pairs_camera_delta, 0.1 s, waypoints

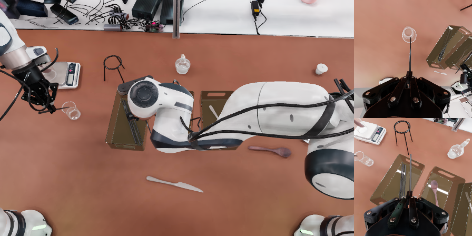R -130 -13 920, -14 12 98, 93 -33 18, 4. L -453 -34 852, 25 78 58, 95 -32 2, 6. Camera 961, 2 -45 -89

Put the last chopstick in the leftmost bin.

R: position x=-60 y=+8 z=+18 rotation rx=-0.6 ry=+0.5 rz=+1.2 grip=-4 | L: position x=-1 y=-1 z=+0 rotation rx=-0.4 ry=+0.2 rz=+0.3 grip=-5
